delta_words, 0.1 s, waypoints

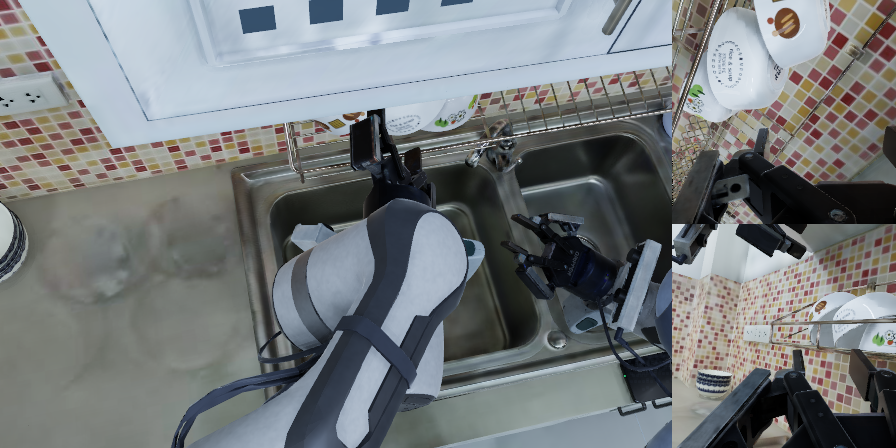R 264 862 354, -86 -40 33, 42 -17 89, 40. L 72 667 411, 4 21 98, -56 -80 20, 86. Camera 1113, 0 92 39, 100 0 0

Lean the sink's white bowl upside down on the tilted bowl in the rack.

R right 0 tipaway 0 close 1 L left 11 up 4 near 23 tipnear 4 close 1
